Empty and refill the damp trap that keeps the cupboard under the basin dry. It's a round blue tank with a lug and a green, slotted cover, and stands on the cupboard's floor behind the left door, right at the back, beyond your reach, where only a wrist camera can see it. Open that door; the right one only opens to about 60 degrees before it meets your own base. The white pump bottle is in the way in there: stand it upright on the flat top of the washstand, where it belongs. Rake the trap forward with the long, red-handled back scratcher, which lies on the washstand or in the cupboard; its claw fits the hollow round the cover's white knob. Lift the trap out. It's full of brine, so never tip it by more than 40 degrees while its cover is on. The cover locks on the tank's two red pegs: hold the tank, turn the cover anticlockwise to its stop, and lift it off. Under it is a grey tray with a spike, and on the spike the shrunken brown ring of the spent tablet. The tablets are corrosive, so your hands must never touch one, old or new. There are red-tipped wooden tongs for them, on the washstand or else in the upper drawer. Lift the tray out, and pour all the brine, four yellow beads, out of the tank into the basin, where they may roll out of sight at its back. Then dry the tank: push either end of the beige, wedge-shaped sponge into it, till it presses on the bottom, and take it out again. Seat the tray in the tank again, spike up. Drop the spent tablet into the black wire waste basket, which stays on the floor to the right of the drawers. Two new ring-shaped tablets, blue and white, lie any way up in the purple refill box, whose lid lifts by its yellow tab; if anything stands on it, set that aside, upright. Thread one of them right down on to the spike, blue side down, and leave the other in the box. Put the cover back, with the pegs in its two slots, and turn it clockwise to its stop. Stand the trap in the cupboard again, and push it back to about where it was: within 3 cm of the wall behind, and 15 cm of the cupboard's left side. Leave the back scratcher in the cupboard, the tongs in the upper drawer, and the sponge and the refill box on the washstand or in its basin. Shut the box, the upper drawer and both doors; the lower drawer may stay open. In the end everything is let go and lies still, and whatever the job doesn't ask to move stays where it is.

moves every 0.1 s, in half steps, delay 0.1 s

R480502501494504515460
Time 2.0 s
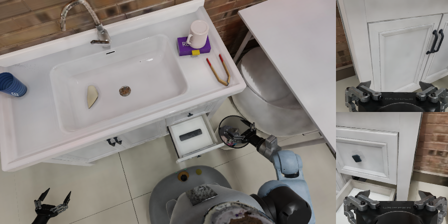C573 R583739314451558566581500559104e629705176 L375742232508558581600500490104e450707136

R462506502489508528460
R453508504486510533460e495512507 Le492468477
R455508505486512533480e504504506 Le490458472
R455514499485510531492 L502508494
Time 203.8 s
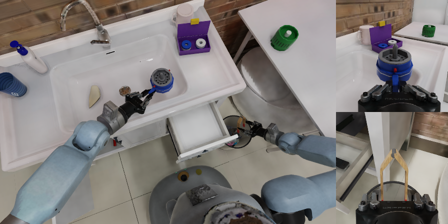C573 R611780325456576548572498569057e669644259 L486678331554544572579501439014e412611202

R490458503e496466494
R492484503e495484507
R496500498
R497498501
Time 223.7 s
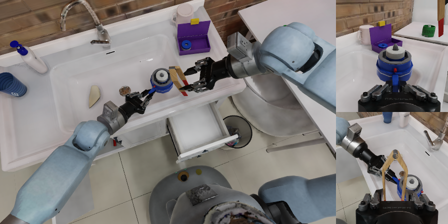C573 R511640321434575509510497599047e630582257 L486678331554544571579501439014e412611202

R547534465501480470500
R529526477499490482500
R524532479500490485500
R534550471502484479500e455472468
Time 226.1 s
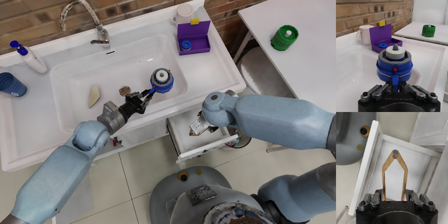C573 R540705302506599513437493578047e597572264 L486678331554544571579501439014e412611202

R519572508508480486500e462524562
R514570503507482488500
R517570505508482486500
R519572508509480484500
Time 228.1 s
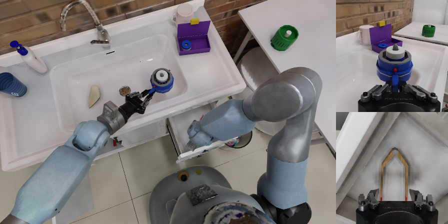C573 R546749308518593531417497556067e569595296 L486678331554544571579501439014e412611202

R501460498
R501420498
R495438502
R497480501
R502500496
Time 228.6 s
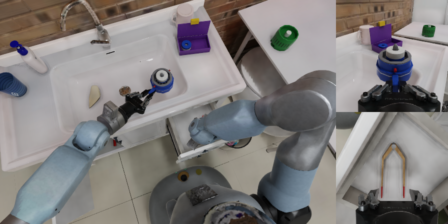C573 R546739309518593531417497556067e574588290 L486678331554544571579501439014e412611202

hold
hold
R505484493493512508460
R506470490485522515460
R507462494485528520460
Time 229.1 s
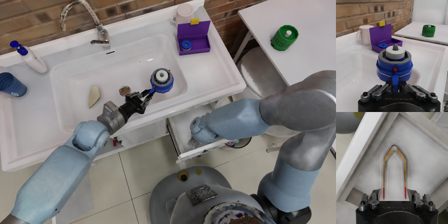C573 R546737307516595526420497560048e579587289 L486678331554544571579501439014e412611202

R507462494485528520462
R507462494484528519473
R506462496484530519488e570484466
R505462498485530520500e565486462
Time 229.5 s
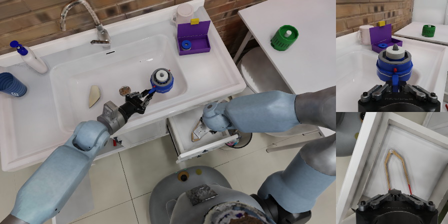C573 R547729305506599511435495576000e598585285 L486678331554544571579501439014e412611202

R507460499485528520500
R509462495485526522500
R511462494485526522500
R521462485484524524500
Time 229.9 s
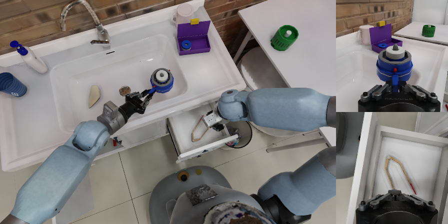C573 R549721304492600500451497587000e614585278 L486678331554544571579501439014e412611202

R530460480485522526500
R542466465485516531500
R547472459487512531500
R531484472492508520500
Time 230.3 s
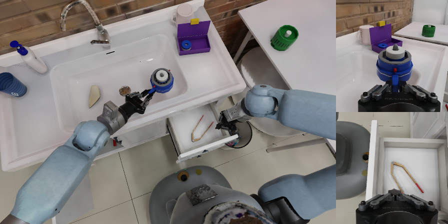C573 R556714299472596491464498593000e637591266 L486678331554544571579501439014e412611202

R528490468494506521500e571542432
R539490453491506529500
R527494461492506520500
R526498463494506521500
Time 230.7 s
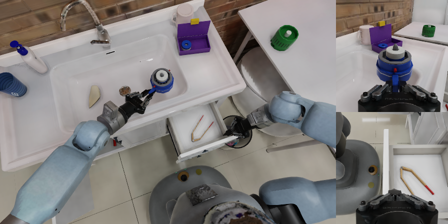C573 R563711292456589487468498595000e652599251 L486678331554544571579501439014e412611202

R534502449492506529500
R529504460492506520500
R529508462492508520500
R532512453491508529500
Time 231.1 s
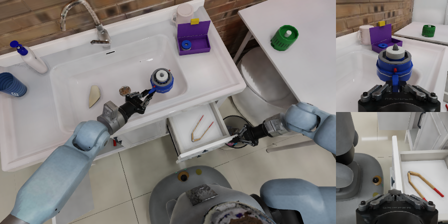C573 R569711284441579484471497596000e655600239 L486678331554544571579501439014e412611202

R529512466492508519500
R518536488496512509500
R509558493499516508500
R508568486495518511500
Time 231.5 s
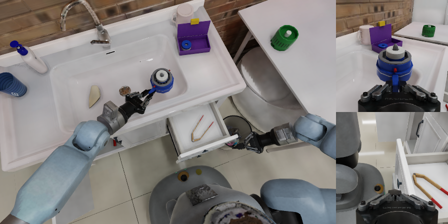C573 R574717278431571486477497597000e656601237 L486678331554544571579501439014e412611202

R499562508495522511500
R492562531498526510500
R495538522500516506500
R492512529500514506500
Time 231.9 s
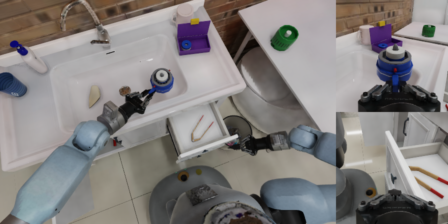C573 R573728281424565496492497600000e661609243 L486678331554544571579501439014e412611202

R484500554503520510500
R478500564502524512500
R479502563503524510500
R478500571504524510500
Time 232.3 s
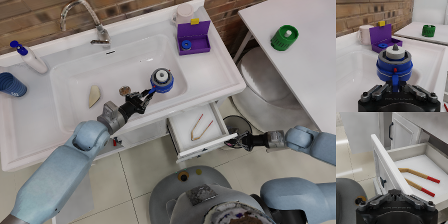C573 R569729290420559507506497600000e663614246 L486678331554544571579501439014e412611202

R481498568504524512500
R480498570504524512500
R480498570504524510500
R480498570506524511500
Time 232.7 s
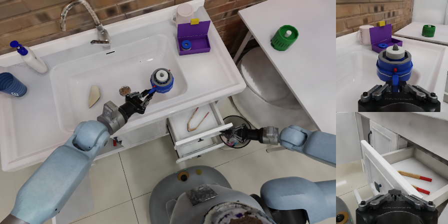C573 R564729303417552522523496597000e666621250 L486678331554544571579501439014e412611202

R480498570505524513500
R480498570504524512500
R480498570504524512500
R480496570504524510500
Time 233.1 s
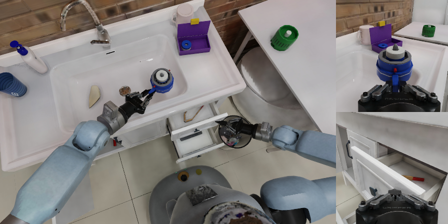C573 R559729315418544537539496592000e668630254 L486678331554544571579501439014e412611202

R482496566504522510500
R488496545503514508500
R491496537502510505500
R491496537502512505500
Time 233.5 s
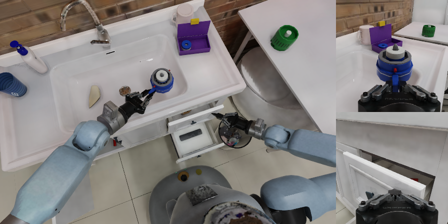C573 R556729325421538547550498586000e669638258 L486678331554544571579501439014e412611202

R494496530503508503500
R496496524501506503500
R495496528501508503500
R494496530503508503500
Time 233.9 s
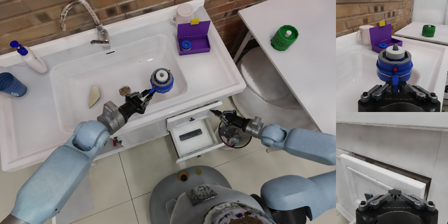C573 R554729330422536551555499584000e669642259 L486678331554544571579501439014e412611202

R496496524503506503500
R498496521
R500496517
R500496517
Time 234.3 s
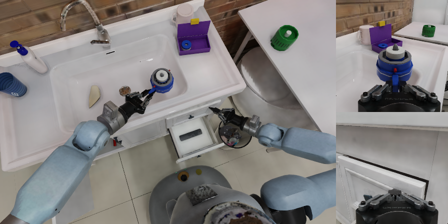C573 R553729333423535554557499582000e669645261 L486678331554544571579501439014e412611202

R500496517
R499496519
R499496519
R500496515
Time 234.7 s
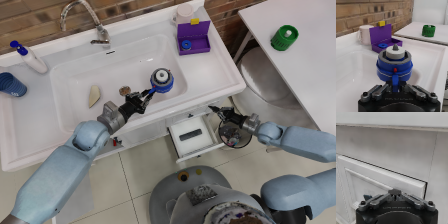C573 R552729335423535554557499582000e668646261 L486678331554544571579501439014e412611202

R502496512
R503496510
R503496508
R502498505
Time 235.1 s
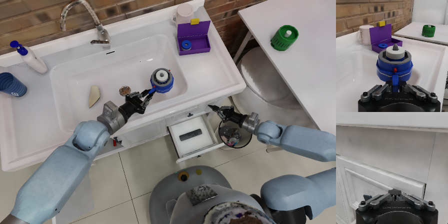C573 R552729336423535554557499582000e668645261 L486678331554544571579501439014e412611202

hold
R501498503
R501498503
R501498503
R501498503
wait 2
R530474475499498497500
R560450449496494494500
R556434426491484485500
R539424421488478482500
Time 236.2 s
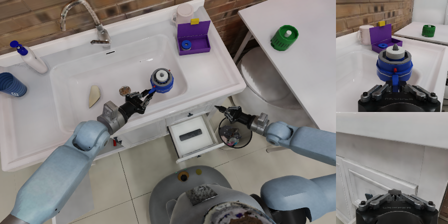C573 R560722331423538551555498584000e668632254 L486678331554544571579501439014e412611202

R525404439490480481500
R522398453490484481500
R511390479492490484500
R503388503493496484500e453430429
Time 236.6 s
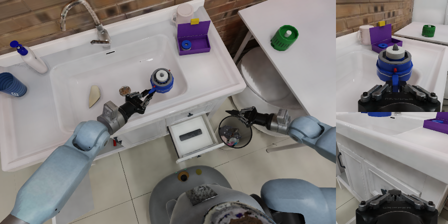C573 R567703320424552539545499589000e660607236 L486678331554544571579501439014e412611202

R494388519495500487500e458448444
R496390526495502487500
R493392538496504488500
R488394549498506488500
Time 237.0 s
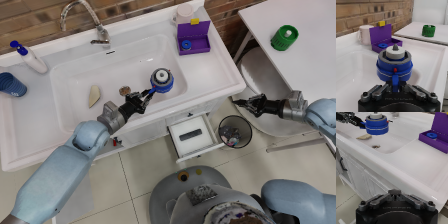C573 R566680325430561536546500589000e652597225 L486678331554544571579501439014e412611202

R482428555499508491500
R476456559500510496500
R473474556497510497500
R483484536499506497500e502500533
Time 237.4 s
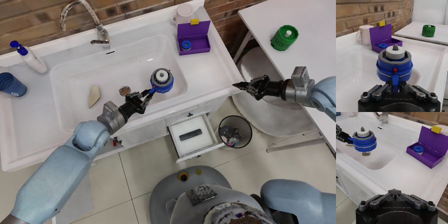C573 R562666336435565541552498585000e649592229 L486678331554544571579501439014e412611202

R482492540500508500500e504504538
R474494554499510502500
R467494560500510500500
R479498541498508499500
